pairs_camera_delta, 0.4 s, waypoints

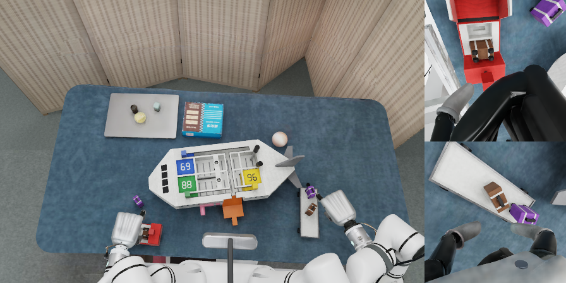R 398 234 1237, -13 18 98, -47 -88 10, 38, tips 2 95 126, -7 129 147, -14 80 85, -30 80 74, -46 82 67. L -242 294 1176, 33 24 92, 14 -97 20, 53, tips 10 88 132, 27 135 147, 22 86 74, 40 82 70, 57 84 61. Camera 1337, 1 -40 -92

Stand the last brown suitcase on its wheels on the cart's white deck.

R: position x=+1 y=-2 z=+0 rotation rx=+0.2 ry=+0.1 rz=+0.3 grip=+6 index index_x=+0 index_y=+0 index_z=+0 | L: position x=-1 y=+38 z=+76 rotation rx=-3.6 ry=-2.7 rz=-1.8 grip=+6 index index_x=+0 index_y=+0 index_z=+0 ring ring_x=+0 ring_y=+0 ring_z=+0 little little_x=+0 little_y=+0 little_z=+0
